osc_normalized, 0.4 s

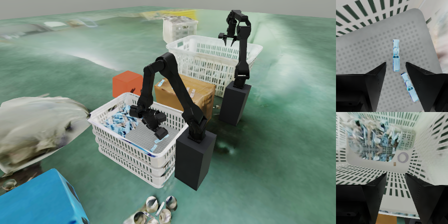R 246 -680 448, 4 -18 -98, -98 -19 -1, 40. L 245 301 160, -10 -30 -95, -95 30 1, 44. Camera -222 835 841, 48 -65 -59, -81 -59 0

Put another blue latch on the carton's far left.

[0.000, 0.000, 0.000, 0.000, 0.000, 0.000, 0.07, -0.029, -0.013, -0.084, 0.004, -0.002, 0.014, -0.02]
